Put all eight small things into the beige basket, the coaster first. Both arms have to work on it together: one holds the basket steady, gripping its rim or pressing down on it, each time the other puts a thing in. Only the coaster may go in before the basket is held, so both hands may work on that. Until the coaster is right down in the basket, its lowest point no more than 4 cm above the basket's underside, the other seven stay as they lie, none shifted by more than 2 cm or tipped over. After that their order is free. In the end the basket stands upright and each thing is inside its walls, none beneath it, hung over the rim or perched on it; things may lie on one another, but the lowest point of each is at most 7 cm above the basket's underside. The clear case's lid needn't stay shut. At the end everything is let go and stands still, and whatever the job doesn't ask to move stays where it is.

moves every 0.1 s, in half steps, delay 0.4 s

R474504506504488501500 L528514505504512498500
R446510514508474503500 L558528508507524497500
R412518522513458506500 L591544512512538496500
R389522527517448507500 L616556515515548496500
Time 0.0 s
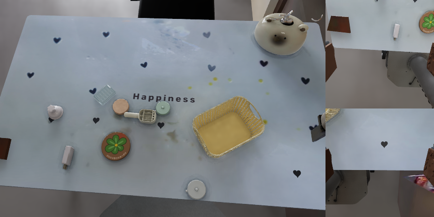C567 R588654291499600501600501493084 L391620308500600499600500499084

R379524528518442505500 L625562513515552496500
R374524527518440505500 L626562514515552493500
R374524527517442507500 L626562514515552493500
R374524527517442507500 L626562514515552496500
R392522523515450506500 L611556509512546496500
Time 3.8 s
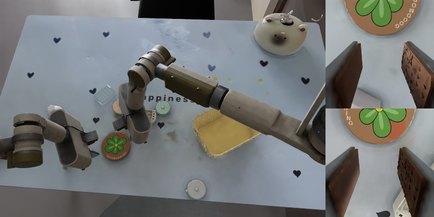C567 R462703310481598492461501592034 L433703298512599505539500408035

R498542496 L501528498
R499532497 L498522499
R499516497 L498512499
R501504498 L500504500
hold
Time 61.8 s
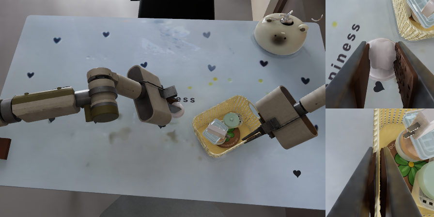C567 R549697302439576477453489588002 L502684326549586515530500405021

L605536485
L566556490
L538562487
L517552493
L505538496
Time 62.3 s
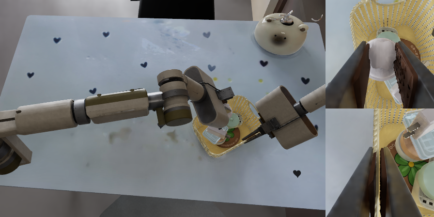C567 R549697302439576477453489588002 L538685323549586516530500405021

L501518498
L500506500
hold
hold
hold
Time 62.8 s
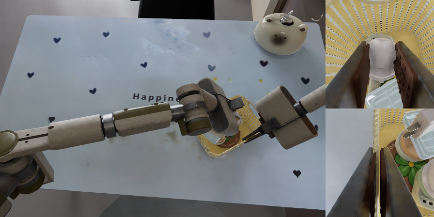C567 R549697302439576477453489588002 L543696322550586515530500404021

L501498498502500501514
L500500500502500501514
L500500500500500500506
hold
hold
hold
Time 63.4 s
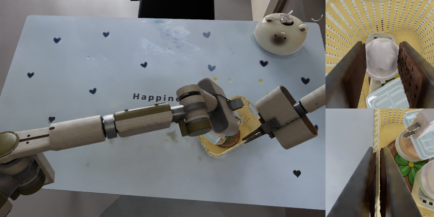C567 R549697302439576477453489588002 L543696322549586516530501404034

L500472500
L501446498
L491416499
L477400498
R500500500500500500528 L443404497
R498500499500500500528 L417416494
R498500499502498501513 L417436496
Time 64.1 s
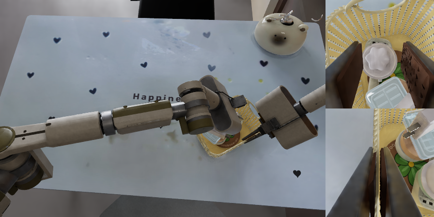C567 R549697302439576477453489588002 L544688321549586516529500404034

L432450497
R506482502 L464474499
R511462505 L489492502
R517446507 L500500500
R522440508
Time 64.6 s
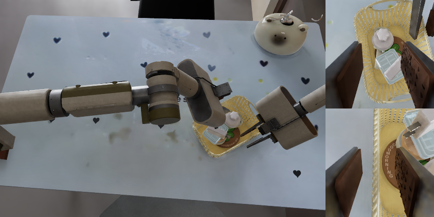C567 R550698302439576477454489588029 L528668319549586516529501404034

R531424507
R540408506
R539414507
R534428507
R519460504
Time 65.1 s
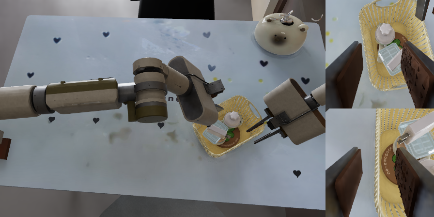C567 R553686303439576477453489588029 L525665319549585516529501404034

R505488503
hold
hold
hold
hold
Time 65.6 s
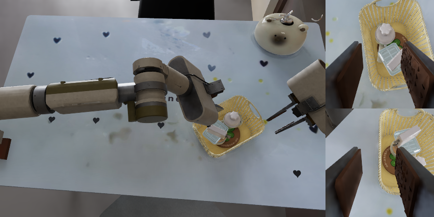C567 R561670304439576477453489588029 L525665319549585516529501404034

hold
hold
hold
hold
hold
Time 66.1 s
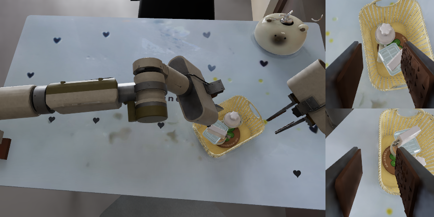C567 R561670304439576477453489588029 L525665319549585516529501404034

hold
hold
hold
hold
hold
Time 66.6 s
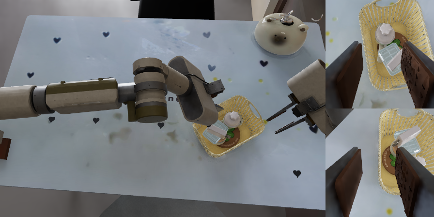C567 R561670304439576477453489588029 L525665319549585516529501404034

done
